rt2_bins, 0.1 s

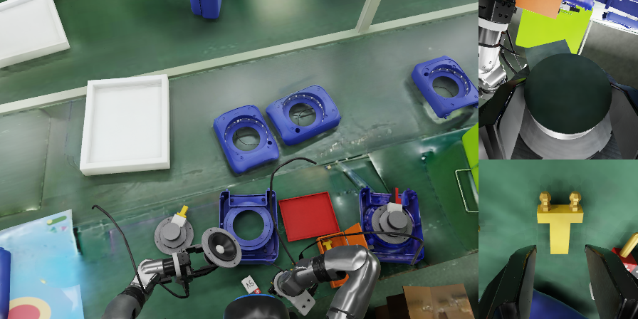R 173 -80 35, 11 11 -99, -69 72 0, 32. L 242 96 134, 20 -97 -14, 94 23 -26, 52. Camera 47 34 1167, 42 -2 -91, -6 -100 0

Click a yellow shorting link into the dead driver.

0 128 128 126 128 128 128 156 128 128 128 128 128 128 220
